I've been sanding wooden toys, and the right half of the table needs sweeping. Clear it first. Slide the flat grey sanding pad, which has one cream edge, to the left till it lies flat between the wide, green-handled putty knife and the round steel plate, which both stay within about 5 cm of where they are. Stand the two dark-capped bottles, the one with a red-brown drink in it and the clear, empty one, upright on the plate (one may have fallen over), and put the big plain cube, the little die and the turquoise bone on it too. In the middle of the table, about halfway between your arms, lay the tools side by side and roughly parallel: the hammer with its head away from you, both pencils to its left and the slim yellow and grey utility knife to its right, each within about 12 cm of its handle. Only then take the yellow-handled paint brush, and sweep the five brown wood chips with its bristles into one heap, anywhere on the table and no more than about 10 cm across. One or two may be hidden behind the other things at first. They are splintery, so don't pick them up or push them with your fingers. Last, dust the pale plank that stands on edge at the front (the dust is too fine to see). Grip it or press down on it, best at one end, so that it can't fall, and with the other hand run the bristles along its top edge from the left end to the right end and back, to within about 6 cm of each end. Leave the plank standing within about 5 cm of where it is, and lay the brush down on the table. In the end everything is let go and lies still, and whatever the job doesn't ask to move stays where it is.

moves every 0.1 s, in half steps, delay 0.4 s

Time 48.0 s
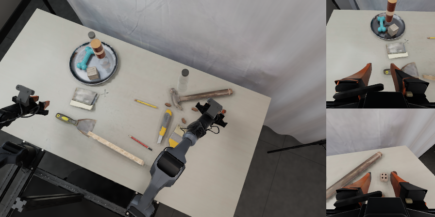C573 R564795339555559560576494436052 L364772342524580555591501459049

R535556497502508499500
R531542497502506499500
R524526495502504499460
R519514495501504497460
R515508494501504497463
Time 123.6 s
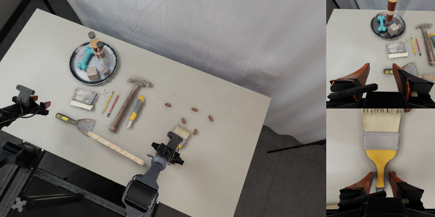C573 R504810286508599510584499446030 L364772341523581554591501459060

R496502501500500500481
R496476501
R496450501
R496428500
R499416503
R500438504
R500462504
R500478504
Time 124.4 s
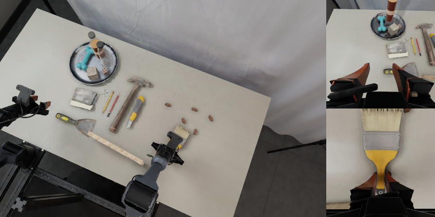C573 R504806285508599510584499446020 L364772341523581554591501459060

R500482506
R503482507
R501484508
R501484508
R503484507
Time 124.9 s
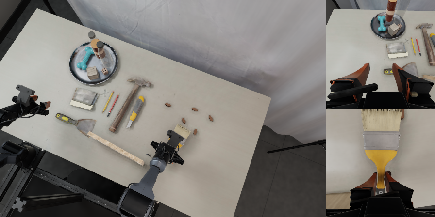C573 R503800285507599508584498446020 L364772341523581554591501460060

R501484508
R501484508
R502484506
R501484508
R501484508
R493476526505514507490
R485468546506528515490
R472458579508550527490
R460456597507564536490
R451452613508572544490
R447448621508578548490
R443444625505580552490
R439440626503578552490
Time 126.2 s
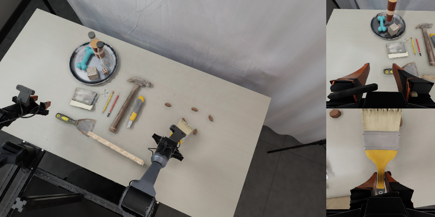C573 R502795295499599512570509429020 L364772341523581554591501459060

R433434628501578553490
R432432631499576554490
R435432634500576556490
R441434636501576558490
R456444639501574559490
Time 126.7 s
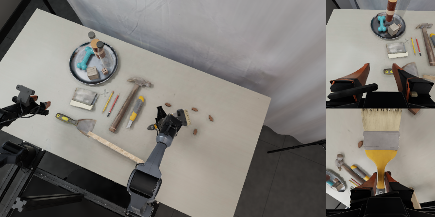C573 R493786322477595523515527405020 L364772341523581554591501459060

R472450641501572559490
R488464637503568559490
R502474630503564559490
R508492606505552552490
R516506592506546543490
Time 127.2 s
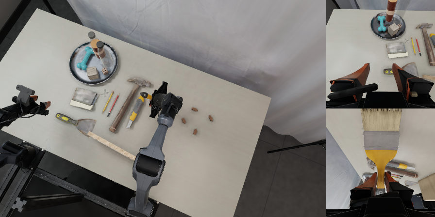C573 R486777351462583541453521414020 L364772341523581554591501459060

R514516559506530528490
R509520535506516515490
R509506507505508507490
R515494488505504502490
R526490467
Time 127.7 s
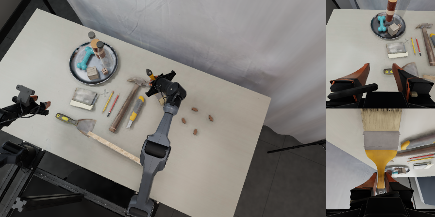C573 R488782372456570556422501437020 L364772341523581554591501459060

R537492452503502501490
R547494439501504502490
R552494435
R551492431502504499490
R551492431
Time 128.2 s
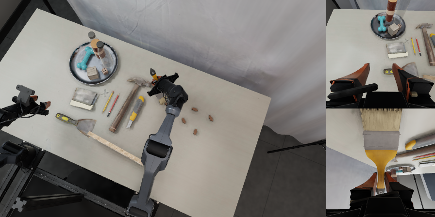C573 R491784369456568559420500441020 L364772341523581554591501459060

R548490430502504499490
R548490430
R545490432502504499490
R543488432
R534486438
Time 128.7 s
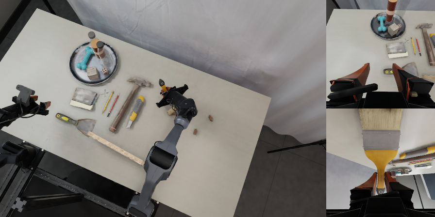C573 R503785355458568560418500443020 L364772341523581554591501460060

R528486444503500501490
R517484455
R510484464
R496464484
R485446501
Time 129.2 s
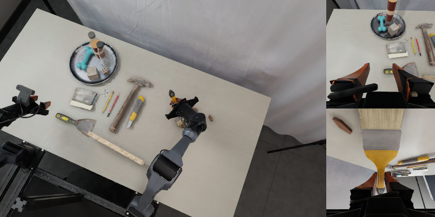C573 R514786342462569562415501447020 L364772341523581554591501460060

R491428538503502503490
R504414571504508505490
R521420601506514504490
R533440614504518505490
R536462606504520505490
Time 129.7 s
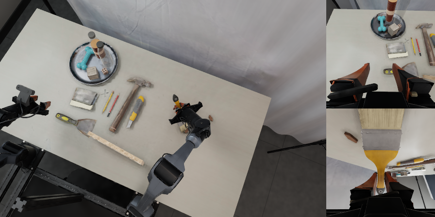C573 R517783339463568563414500449020 L364772341523581554591501460060

R534474594504518505490
R520490569506514504490
R511500551506510504490
R500498528503504503490
R496488519
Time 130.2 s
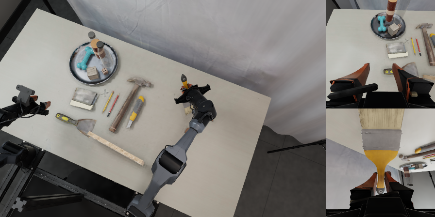C573 R526774361472565570408501462020 L364772341523581554591501460060

R492478512
R490474508
R490476508
R489476506
R489476506
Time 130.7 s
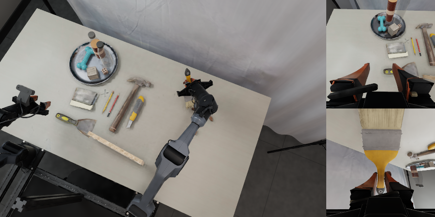C573 R529777367473564572406499466020 L364772341523581554591501460060

R489476506
R489476506
R489476506
R491478505
R495480504
R499482503
R499486503
R498488501
R500490500
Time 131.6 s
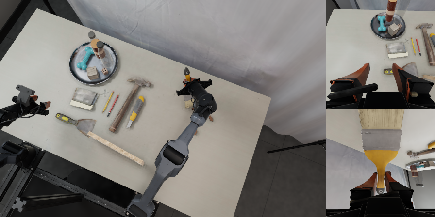C573 R527776367473564572406499465020 L364772341523581554591501460060

R499490498
R499490498
R497490499
R497490499
R497490499
R499492498
R499492498
R500492500
R498494501
R499494498
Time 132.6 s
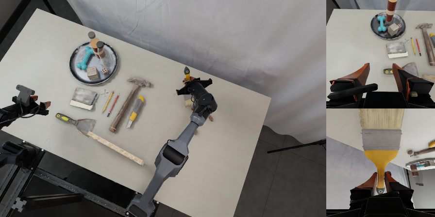C573 R528775368473564572406499466020 L364772341523581554591501460060

R499496498
R497496499
R497496499
R499496498
R499496498
R497496499
R497496499
hold
R508520505499504498490
R517542511499510498490
R517556511499510498490
R511570506498506501490
R511558494496506501490
R511540485497508503490
R520524473497516503490
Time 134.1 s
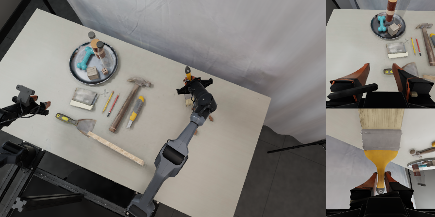C573 R530777369477563574405502469020 L364772341523581554591501460060

R527510464498522501490
R539504451500530500490
R547506439497534499490
R551508431497538499490
R549508426498538501490
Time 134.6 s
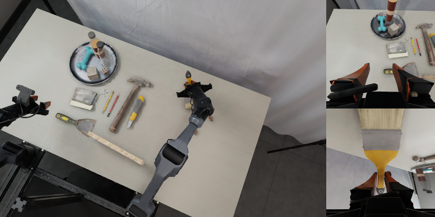C573 R530785366481566573403500475020 L364772341523581554591501460060

R542506430498536501490
R535508435498532501490
R527508447498526501490
R522508455498522501490
R512486481501514502490 L510504492490494491500
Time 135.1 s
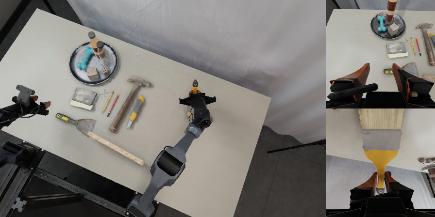C573 R538786352499567574400500499020 L364772341523581554591501460060

R506466500501508502490 L520508486479488484500
R477432513503496501490 L536514471460478474500
R448408522503484497490 L550516462447470469500
R392414509499468498490 L566516454435464465500
R350432495493458498490 L572518447430460462500
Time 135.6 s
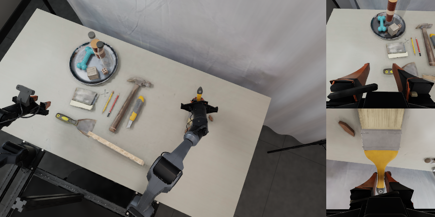C573 R541784346509567573401499512020 L364772341524581553592498462060

R329460473487452501490 L575516444427456466500
R324482458483450500490 L577514443425456466500
R324492449485448499490 L579510442424456469496
R326490447487448499490 L579508444425456471500
R326486447491450499490 L580506442424456473495
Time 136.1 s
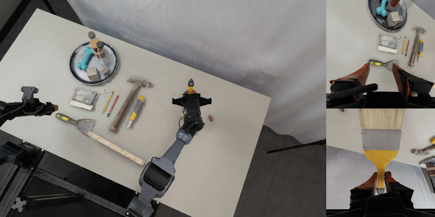C573 R522766348497567575400504493020 L375777332533591525594467494060

R326482448493450498490 L582504441422456476500
R329480445495450498490 L582498441423458478500
R332480442496450500490 L580494442421458479500
R335482437496450500490 L577492445423460482500
R336484434496450500490 L576492447423462484500
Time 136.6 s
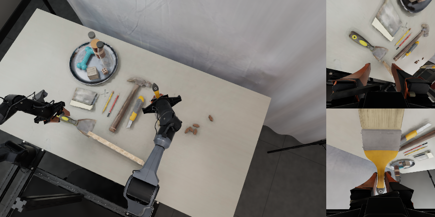C573 R486761340473571565408502460020 L389780322547588493581460544054

R335486432497450499490 L570496452431468488500
R337486432499452498490 L562500455439472491500
R338488433500454500490 L551514459456480496500
R339488437502454499490 L544526464467488498500
R344486439504458500490 L529522476480494499500
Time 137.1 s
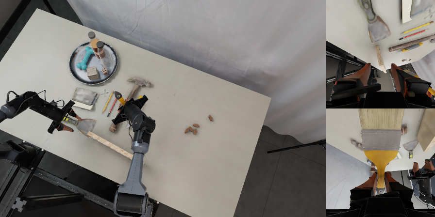C573 R450754329453570553428504431020 L404780312563572470558483580054

R348480444507460502490 L516514485489498500500
R368484452507466502490 L506504489493500498500
R386490460507472502490 L505504490
R417506472504480500490 L503504490
R440518482504486500490 L503504490
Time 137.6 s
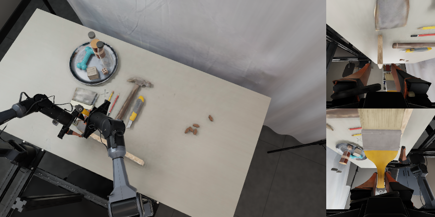C573 R416750315438569537455506411020 L411783307567564464549498587054

R468520495502494499490 L502502489
R484516504 L502502489
R494514507 L503502490
R498514505 L503502490
R498514505 L503502490
